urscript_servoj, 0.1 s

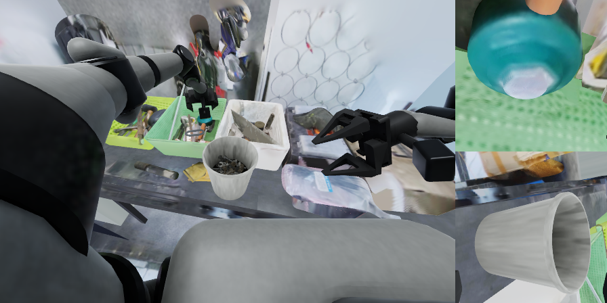R joints -48 110 -49 -135 -11 -74 -12, 256 -134 209, -15 87 -47, 28 49 83, 79. L joints -76 20 -58 -47 -61 -49 -46, 675 177 82, 42 11 -90, -23 97 2, 87. Torso joints 708. Base. Camera 62 59 424, 70 0 -72, 0 -100 0
servoj([-0.8356, 1.9214, -0.8525, -2.3511, -0.1941, -1.2905, -0.2073]) # right
rq_move(31) # right
servoj([-1.3221, 0.3532, -1.0151, -0.8124, -1.0686, -0.8491, -0.8067]) # left
rq_move(8) # left
set_torso([0.708])
set_base([0.000, 0.000, 0.0000])

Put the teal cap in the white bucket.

rq_move(29) # right
servoj([-1.2821, 0.3651, -1.0543, -0.8557, -1.0699, -0.7962, -0.7889]) # left
rq_move(6) # left
set_base([0.000, 0.000, 0.0001])
